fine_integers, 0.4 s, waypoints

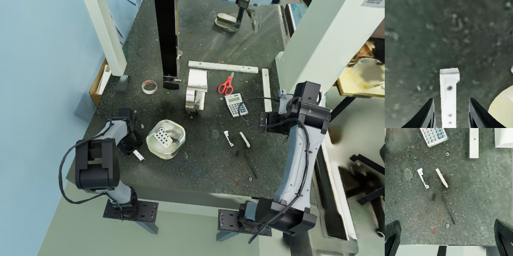R 278 -274 305, 46 2 -89, 1 -100 -2, 98. L 257 273 35, 9 1 -100, 76 -65 6, 36. Camera -147 -13 932, 52 3 -85, 10 -99 2
27773,-27372,30498,-30354,-130,-7317,9820,25710,27299,3524,28218,13042,1254,3588

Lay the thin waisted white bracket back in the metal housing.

27771,-27367,30509,-30351,-134,-7323,9820,25529,27346,2033,28447,13148,333,3540
